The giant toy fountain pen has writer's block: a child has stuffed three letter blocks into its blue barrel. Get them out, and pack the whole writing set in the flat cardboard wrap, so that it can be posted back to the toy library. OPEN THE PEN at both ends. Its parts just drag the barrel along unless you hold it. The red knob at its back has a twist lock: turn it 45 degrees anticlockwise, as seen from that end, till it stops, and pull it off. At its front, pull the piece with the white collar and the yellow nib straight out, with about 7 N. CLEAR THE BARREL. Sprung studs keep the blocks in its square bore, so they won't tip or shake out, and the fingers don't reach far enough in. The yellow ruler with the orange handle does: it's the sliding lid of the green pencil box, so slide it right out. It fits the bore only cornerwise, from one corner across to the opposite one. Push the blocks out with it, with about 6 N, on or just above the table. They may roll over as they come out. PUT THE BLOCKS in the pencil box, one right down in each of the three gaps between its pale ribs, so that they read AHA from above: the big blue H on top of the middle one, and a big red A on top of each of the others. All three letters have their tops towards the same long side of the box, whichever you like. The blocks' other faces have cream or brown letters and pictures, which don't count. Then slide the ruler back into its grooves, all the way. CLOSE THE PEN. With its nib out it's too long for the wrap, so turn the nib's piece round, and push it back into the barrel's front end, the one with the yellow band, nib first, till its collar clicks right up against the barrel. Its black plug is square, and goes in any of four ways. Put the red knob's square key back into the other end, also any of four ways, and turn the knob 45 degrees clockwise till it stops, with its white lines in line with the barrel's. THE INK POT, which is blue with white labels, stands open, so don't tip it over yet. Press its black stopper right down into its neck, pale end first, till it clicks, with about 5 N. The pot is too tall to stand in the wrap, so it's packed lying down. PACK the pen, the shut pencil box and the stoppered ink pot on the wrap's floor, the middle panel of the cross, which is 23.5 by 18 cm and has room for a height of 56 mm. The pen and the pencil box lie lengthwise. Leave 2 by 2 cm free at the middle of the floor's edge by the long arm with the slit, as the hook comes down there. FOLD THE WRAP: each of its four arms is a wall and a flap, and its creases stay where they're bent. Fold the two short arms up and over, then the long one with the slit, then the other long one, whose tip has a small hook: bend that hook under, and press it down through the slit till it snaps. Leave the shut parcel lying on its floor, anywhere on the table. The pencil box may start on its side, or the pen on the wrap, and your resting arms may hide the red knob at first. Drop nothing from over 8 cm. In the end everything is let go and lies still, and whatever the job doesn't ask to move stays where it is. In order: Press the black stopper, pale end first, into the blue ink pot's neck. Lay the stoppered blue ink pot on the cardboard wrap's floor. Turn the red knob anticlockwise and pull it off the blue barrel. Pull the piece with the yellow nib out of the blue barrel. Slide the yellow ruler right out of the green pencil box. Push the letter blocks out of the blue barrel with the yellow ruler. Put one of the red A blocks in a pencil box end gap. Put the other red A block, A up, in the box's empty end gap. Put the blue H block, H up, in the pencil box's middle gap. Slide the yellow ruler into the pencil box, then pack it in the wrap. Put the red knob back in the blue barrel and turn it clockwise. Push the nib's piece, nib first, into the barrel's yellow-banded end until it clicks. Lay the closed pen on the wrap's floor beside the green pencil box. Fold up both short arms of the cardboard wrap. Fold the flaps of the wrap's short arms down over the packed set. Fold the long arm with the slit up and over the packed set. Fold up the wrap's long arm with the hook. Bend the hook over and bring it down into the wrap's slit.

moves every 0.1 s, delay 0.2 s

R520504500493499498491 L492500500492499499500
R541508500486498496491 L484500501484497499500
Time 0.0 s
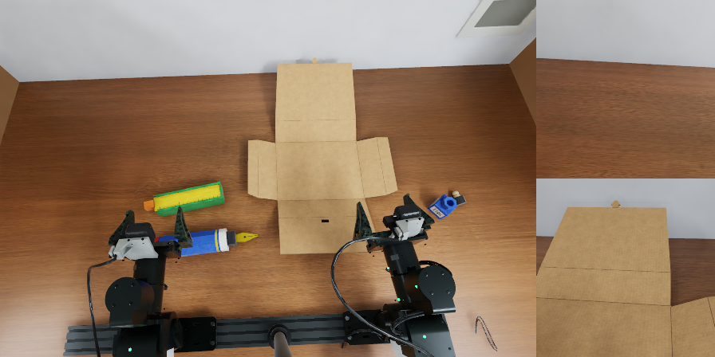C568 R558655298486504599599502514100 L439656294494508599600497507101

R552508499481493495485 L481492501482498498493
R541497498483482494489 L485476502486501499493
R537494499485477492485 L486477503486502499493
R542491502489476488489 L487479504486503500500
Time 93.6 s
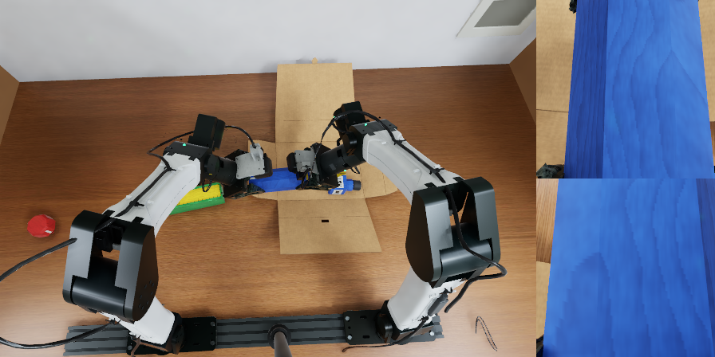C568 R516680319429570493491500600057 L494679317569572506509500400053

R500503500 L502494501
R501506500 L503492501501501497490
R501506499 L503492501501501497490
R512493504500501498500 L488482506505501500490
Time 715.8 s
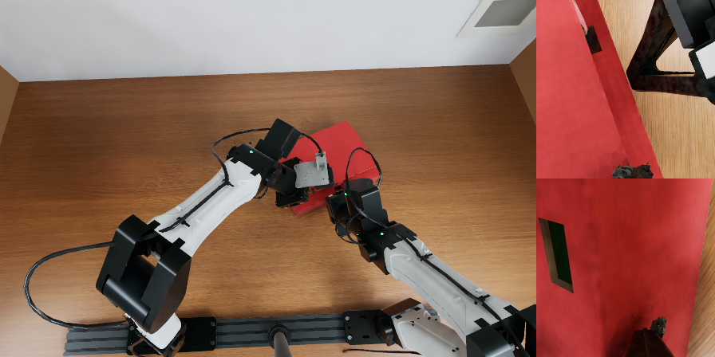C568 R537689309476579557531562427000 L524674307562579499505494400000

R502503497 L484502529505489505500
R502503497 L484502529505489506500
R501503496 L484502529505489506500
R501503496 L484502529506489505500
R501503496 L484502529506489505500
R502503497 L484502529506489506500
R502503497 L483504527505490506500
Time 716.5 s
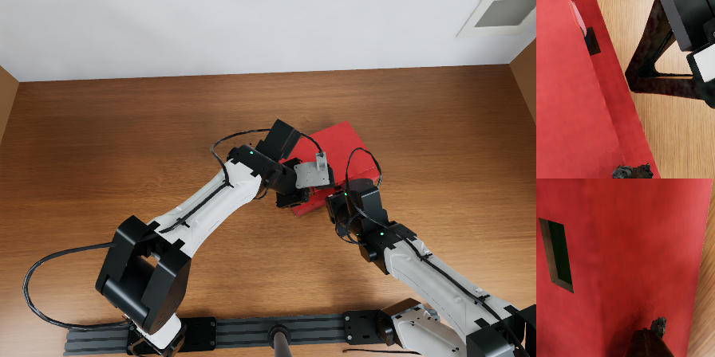C568 R537689309476579557531562427000 L524673308562578500506495400000

R502503496 L483505528505490506500
R501503496 L483505528505490506500
R501503496 L483505527505490506500
R502503496 L483505528505490506500
R502503497 L483505527505490506500
R502503496 L500500500500500500500
R501503496
R501503496 L497501504
R502503496 L489505515502495503500
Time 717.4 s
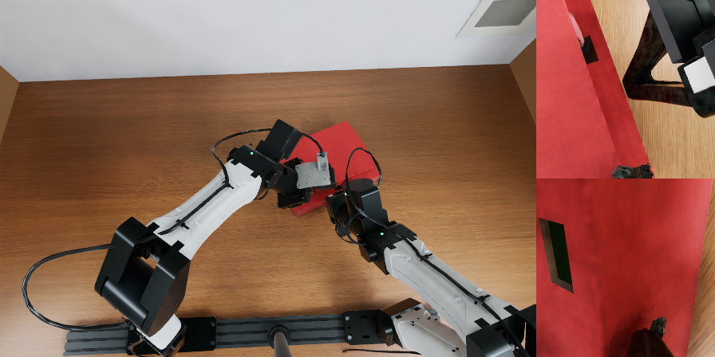C568 R537689309476579557531562427000 L527672304564576496502493400000

R502503497 L485508520502493505500
R502503496 L484509521503492506500
R502503496 L484509522503492506500
R501503496 L484509523503492506500
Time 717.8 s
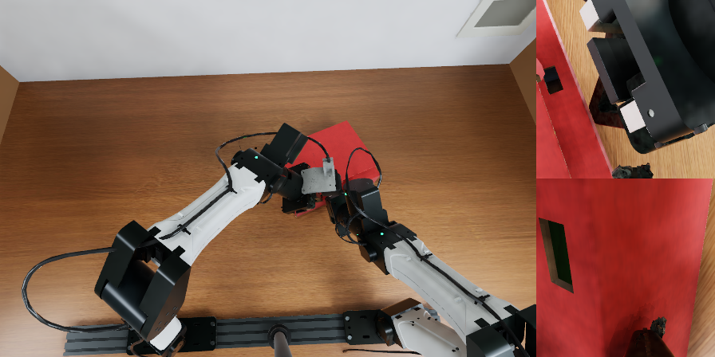C568 R537689309476579557531562427000 L528671302566575493499492400000

R501503496 L484509523503492506500
R502503496 L479509532505489507500
R502503497 L470510550507484510500
R502503497 L466510558508482512500
R501503496 L468509555508483512500
R501503496 L475509548507485510500
R502503496 L479513538505488509500
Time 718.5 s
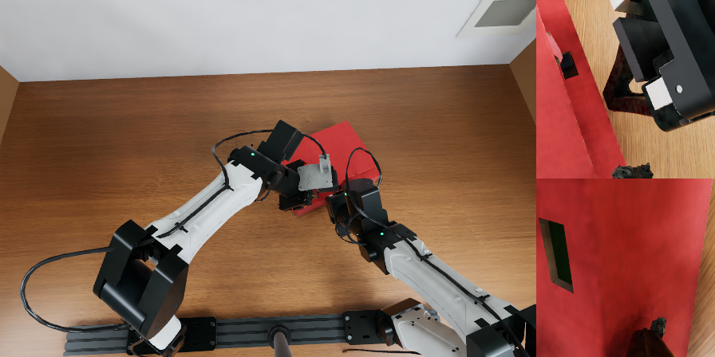C568 R537689309476579557531562427000 L525670307564576498504494400000

R502503497 L480514536505488509500
R502503496 L480514536505489509500
R501503496 L480514535504489508500
R501503496 L481513535504489508500
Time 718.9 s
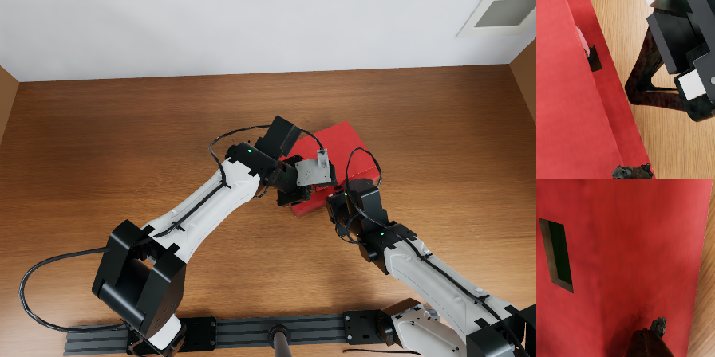C568 R537689309476579557531562427000 L525670308564577500505495400000

R502503496 L481513535504489508500
R502503497 L481513535504489508500
R502503497 L481513535504489508500
R501503496 L481513535504489508500
R501503496 L481513535504489508500
R502503496 L482513529504490508500
R502503497 L487511520503493507500
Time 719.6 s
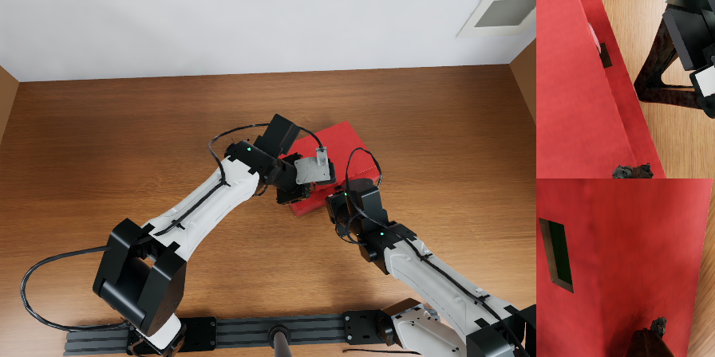C568 R537689309476579557531562427000 L523671312563578503508497400000

R502503496 L493506512502495505500
R501503496 L495503510502496503500
R501503496 L495504508502496503500
R502503497 L496504508501497503500
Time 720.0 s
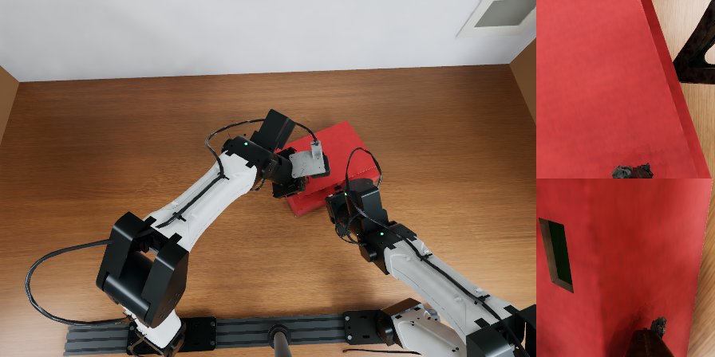C568 R537689309476579557531562427000 L521672314560580506512498401000

R502503496 L495504508501497503500
R502503496 L496504508502497503500
R501503496 L495504507501497503500
R502503496 L495504507501497503500
R502503496 L495504507501497503500
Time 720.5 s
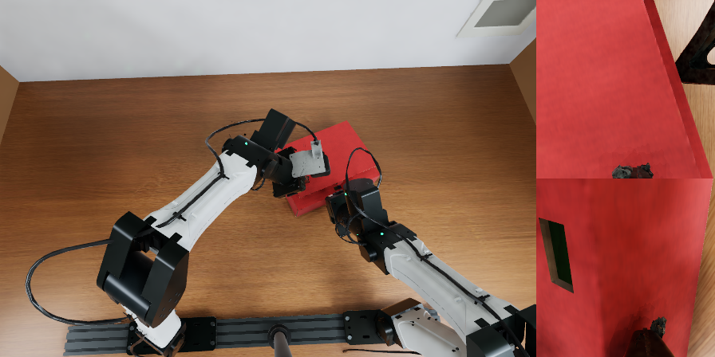C568 R537689309476579557531562427000 L521672315560580506512498401000

R502503496 L495504507501497503500
R501503496 L495504507501497503500
R501503496 L496503506501497502500
R502503496 L497502504
R502503497 L499501502
R502503496
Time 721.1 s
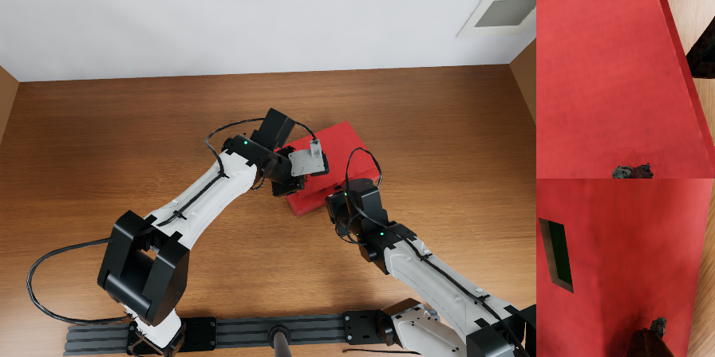C568 R537689309476579557531562427000 L520673316558581507514499401000

R502503496
R501503496 L500503501
R501503496 L500506501
R502503496 L500509501
R502503497 L499513499
R502503496 L497516496
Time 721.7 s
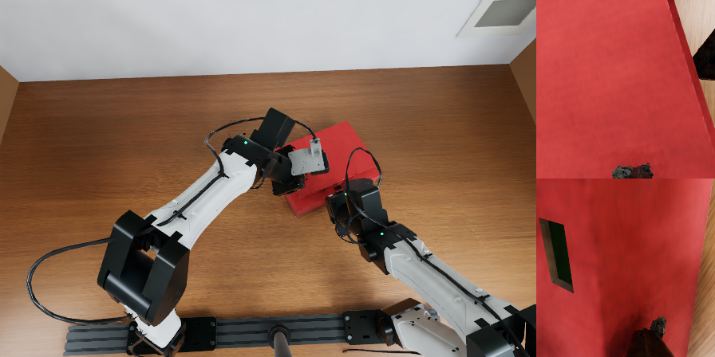C568 R537689309476579557531562427000 L521673317558581509515501401000

R501503496 L496518493497500503500
R501503496 L495519491496500503500
R502503496 L495520491496500503500
R502503496 L495520490496500503500
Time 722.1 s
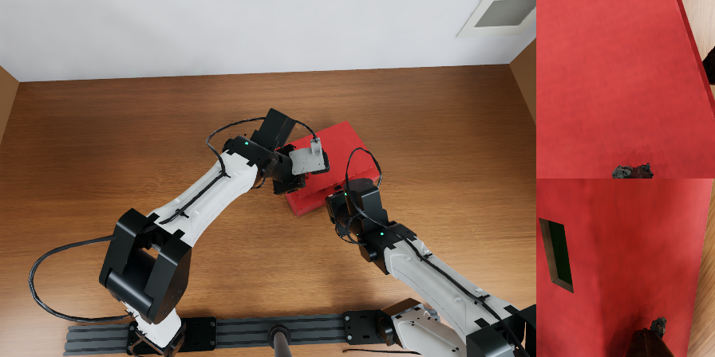C568 R537689309476579557531562427000 L521674318559580510515501401000

R502503496 L495520490497500503500
R502503496 L496519491497500503500
R502503496 L496517491497500503500
R502503496 L496517490497500503500
